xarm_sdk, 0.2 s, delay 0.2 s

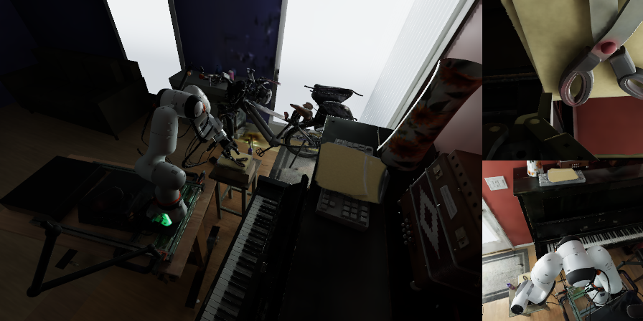R 489 -229 75, -18 -63 -76, 96 -28 1, 70. Camera -556 -518 1102, 69 17 -70, 23 -97 0
arm.set_servo_cartesian([489.4, -229.4, 75.2, 179.6, 40.9, 73.7])
arm.set_gripper_position(674)

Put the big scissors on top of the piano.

arm.set_servo_cartesian([489.6, -230.4, 61.3, 180.3, 42.0, 74.4])
arm.set_gripper_position(678)
